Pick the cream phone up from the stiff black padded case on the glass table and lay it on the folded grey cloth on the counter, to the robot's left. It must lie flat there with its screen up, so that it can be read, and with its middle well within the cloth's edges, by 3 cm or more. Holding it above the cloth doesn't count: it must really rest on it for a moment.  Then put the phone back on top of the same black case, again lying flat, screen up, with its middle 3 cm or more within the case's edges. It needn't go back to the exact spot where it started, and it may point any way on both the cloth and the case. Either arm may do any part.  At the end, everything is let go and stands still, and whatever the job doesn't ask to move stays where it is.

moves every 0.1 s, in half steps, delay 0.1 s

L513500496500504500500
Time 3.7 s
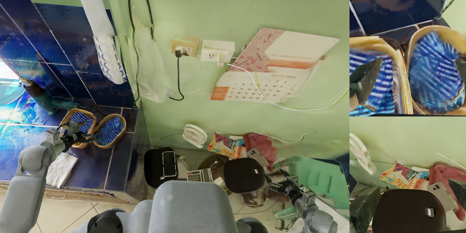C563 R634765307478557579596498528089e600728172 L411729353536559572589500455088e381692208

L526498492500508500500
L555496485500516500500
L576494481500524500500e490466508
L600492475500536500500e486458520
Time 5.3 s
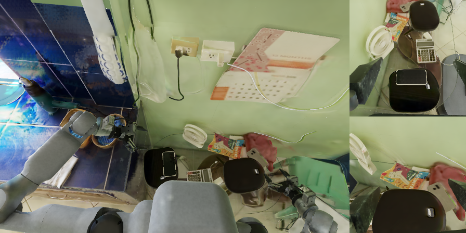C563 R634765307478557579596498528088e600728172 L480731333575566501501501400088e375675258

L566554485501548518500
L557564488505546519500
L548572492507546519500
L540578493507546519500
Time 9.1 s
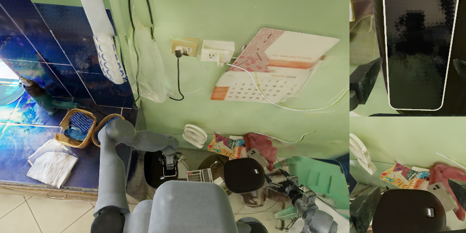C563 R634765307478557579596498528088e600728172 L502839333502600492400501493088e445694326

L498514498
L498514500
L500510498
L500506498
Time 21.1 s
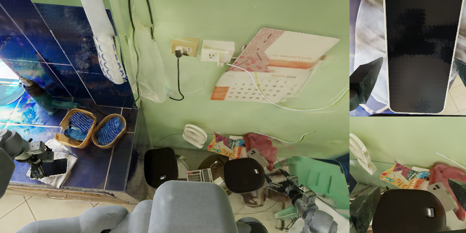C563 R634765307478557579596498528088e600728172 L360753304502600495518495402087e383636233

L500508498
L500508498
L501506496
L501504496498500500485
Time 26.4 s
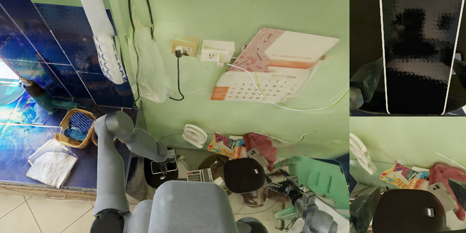C563 R634765307478557579596498528088e600728172 L495835328508600502518500402083e446679328

L505530507e487540496
L507520505
L507512505
L505508507
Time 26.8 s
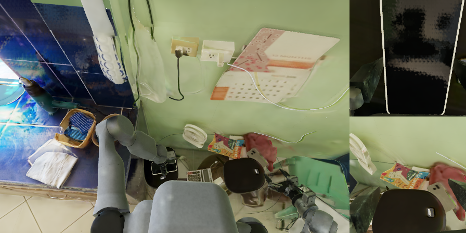C563 R634765307478557579596498528088e600728172 L495841329508600502518500402083e445686328

L507504505
L507502505
L507500505
L507500505
L507500505
L507500505
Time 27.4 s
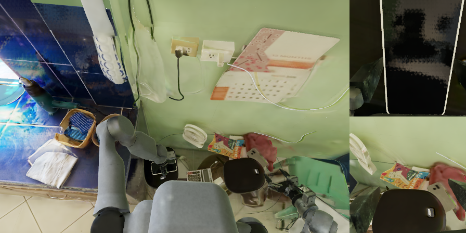C563 R634765307478557579596498528088e600728172 L495842329508600502518500402083e446687328

L503500505
L504500503
hold
hold
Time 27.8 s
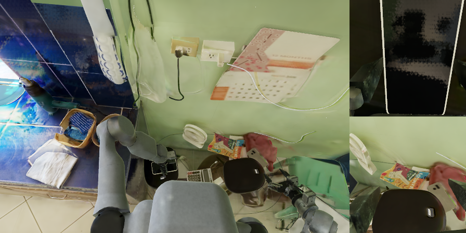C563 R634765307478557579596498528088e600728172 L496842329508600502518501402083e446687328

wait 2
L500500500500500500514
L500500500500500500506
L500500500500500500505
hold
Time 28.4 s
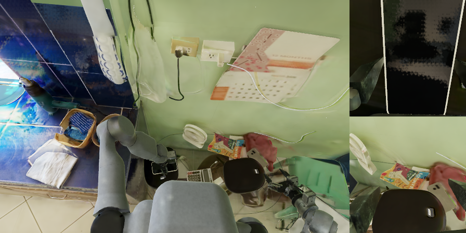C563 R634765307478557579596498528088e600728172 L496842330508600502518501402086e446687328

hold
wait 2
L498492500
L498486500
L498468500
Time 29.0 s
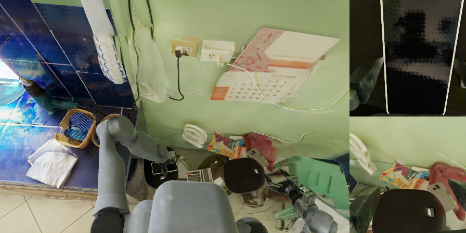C563 R634765307478557579596498528088e600728172 L496841329508600502518501402087e445686328

L498456500
L500436500
L500422500
L502420500
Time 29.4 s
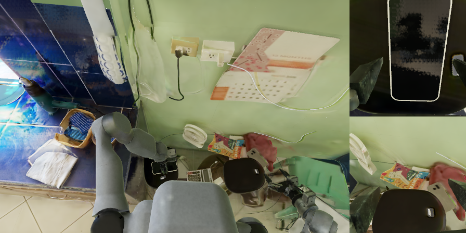C563 R634765307478557579596498528088e600728172 L496831330508600502518501402087e443678328

L500426498e477442492
L499446496
L501462496
L499480496
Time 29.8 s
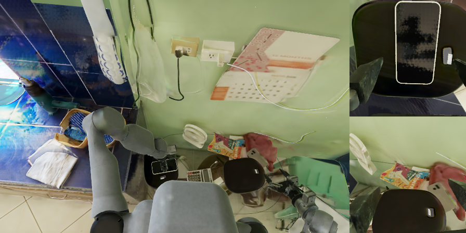C563 R634765307478557579596498528088e600728172 L496819330508600503518501402087e439668326

L498492498
hold
hold
hold
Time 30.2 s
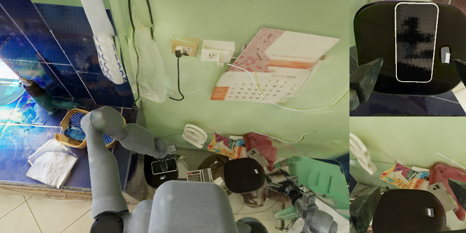C563 R634765307478557579596498528088e600728172 L496817330509600502518501402087e439666326

hold
hold
hold
hold
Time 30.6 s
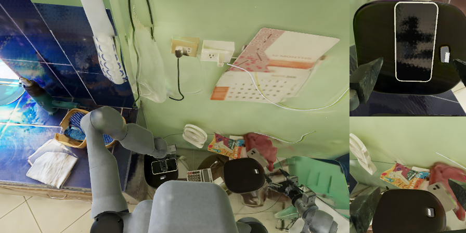C563 R634765307478557579596498528088e600728172 L496817329508600502518501402087e439666326

hold
hold
hold
hold
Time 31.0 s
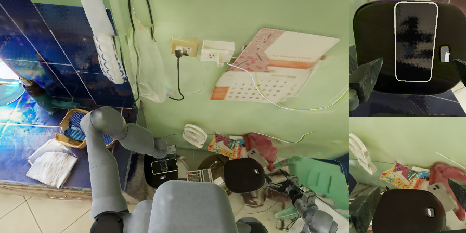C563 R634765307478557579596498528088e600728172 L496817329508600502518501402087e439666326

hold
hold
hold
hold
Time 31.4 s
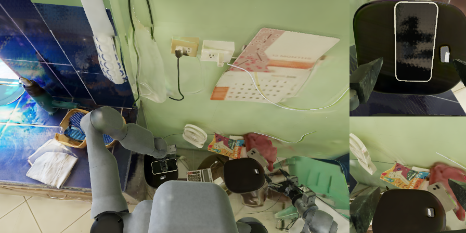C563 R634765307478557579596498528088e600728172 L496817329508600502518501402087e439666326

done
